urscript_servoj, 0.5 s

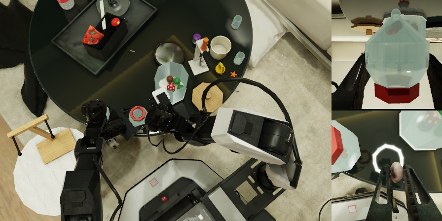R joints 34 117 -57 0 -26 35, 377 -168 125, 60 -11 -79, -15 -99 2, 13. L joints -35 155 -118 12 -42 -141, 423 -87 97, 1 -82 -58, 100 2 -1, 66. Camera 167 -18 992, 23 -17 -96, -59 -81 0
servoj([0.5881, 2.0453, -0.9886, -0.0082, -0.4542, 0.6124]) # right
rq_move(222) # right
servoj([-0.6137, 2.7059, -2.0508, 0.2127, -0.7371, -2.4574]) # left
rq_move(89) # left

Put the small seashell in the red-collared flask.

servoj([0.5430, 1.9988, -1.1512, 0.0906, -0.2152, 0.2485]) # right
rq_move(255) # right
rq_move(124) # left
